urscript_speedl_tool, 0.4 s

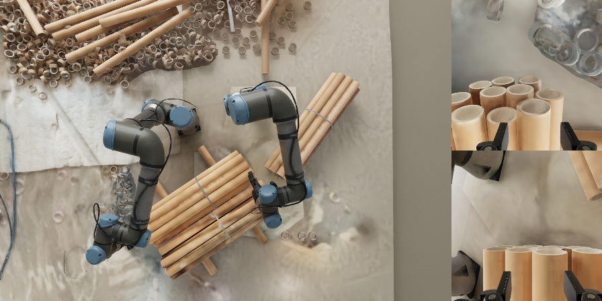R 153 1418 -110, -19 80 57, 46 58 -67, 54. L -468 1409 -387, 13 99 5, -55 3 83, 54. Camera 1624, 1 100 2, 100 -1 0

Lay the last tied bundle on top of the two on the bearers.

speedl(in_tool([0.018, 0.011, -0.013, 0.02, -0.08, 0.00]), a=5) # right
rq_move(98) # right
speedl(in_tool([-0.002, -0.001, -0.007, 0.00, 0.00, 0.00]), a=5) # left
rq_move(98) # left
